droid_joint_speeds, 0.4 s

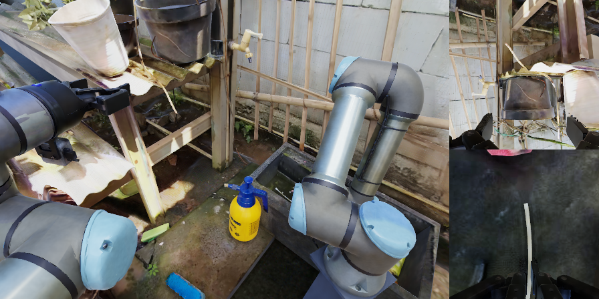R joints 35 -31 139 -200 -86 -81, 326 -498 39, 7 3 -100, -45 89 -1, 8. L joints 50 -126 139 -183 -88 3, 408 149 758, 78 -60 -19, 62 79 5, 88. Camera -86 138 961, 68 -35 -65, -46 -89 0

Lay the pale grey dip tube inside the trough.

[0.00, 0.04, -0.02, -0.02, 0.00, 0.00, 0.52, 0.00, 0.00, 0.00, 0.00, 0.00, 0.00, 0.00]
